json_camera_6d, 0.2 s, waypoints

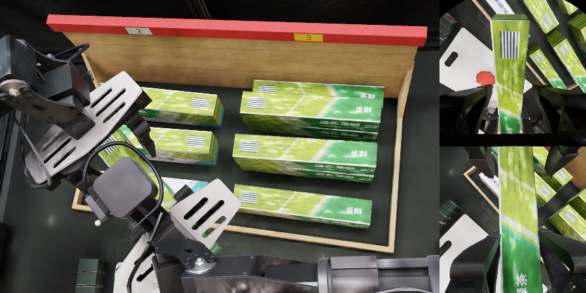R -66 82 622, -24 -19 95, 73 -68 5, 33. L -112 25 622, 31 40 86, 73 -68 5, 52. Camera 850, -21 -29 -93
{"right": {"position": [-0.066, 0.082, 0.622], "rotation": [-0.639, -0.705, -0.308, 0.729, -0.682, 0.048], "gripper": 0.033}, "left": {"position": [-0.112, 0.025, 0.622], "rotation": [-0.609, -0.610, 0.507, 0.728, -0.683, 0.054], "gripper": 0.052}}

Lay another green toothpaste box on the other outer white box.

{"right": {"position": [-0.066, 0.082, 0.622], "rotation": [-0.638, -0.706, -0.308, 0.731, -0.681, 0.047], "gripper": 0.022}, "left": {"position": [-0.114, 0.029, 0.644], "rotation": [-0.631, -0.668, 0.394, 0.739, -0.673, 0.044], "gripper": 0.053}}
